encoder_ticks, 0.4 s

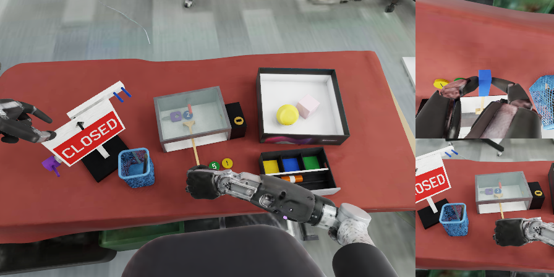R joints -42 -26 54 -96 87 -35 36, 333 -25 38, 46 12 -88, -11 99 8, 17, tips 19 18 141, 20 61 144, 4 36 88, -12 31 84, -31 31 83. L joints -73 77 -66 -80 46 40 -31, 438 285 266, 14 -64 -75, 92 37 -14, 31, tips 14 16 140, 13 71 146, 15 37 84, 30 31 80, 47 27 75. Camera 98 -6 766, 46 -7 -89, -16 -99 -1
1571,1756,2659,951,3033,1650,2457,17,19,18,141,20,61,144,4,36,88,-12,31,84,-31,31,83,1215,2920,1302,1143,2576,2500,1699,31,14,16,140,13,71,146,15,37,84,30,31,80,47,27,75

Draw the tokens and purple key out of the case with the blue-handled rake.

1475,1800,2628,1130,3043,1615,2361,0,19,18,141,20,61,144,4,36,88,-12,31,84,-31,31,83,1215,2920,1302,1143,2576,2500,1699,35,14,16,140,13,71,146,15,37,84,30,31,80,47,27,75
